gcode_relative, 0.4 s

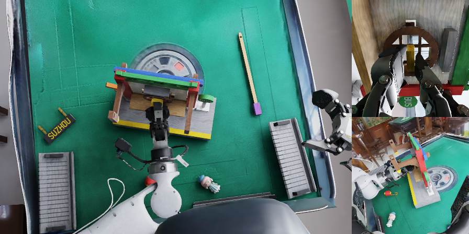R 323 -263 337, 47 88 1, 85 -45 -27, 120. L 423 56 154, 100 -3 1, -1 0 100, 10. Camera 216 33 1147, 17 -2 -98, -13 -99 0

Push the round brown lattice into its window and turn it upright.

T1 G91 G1 X0.0 Y0.0 Z0.0 A0.0 B0.0 C0.0 S120.6
T2 G91 G1 X1.8 Y-0.8 Z0.0 A0.0 B0.0 C0.0 S0.0
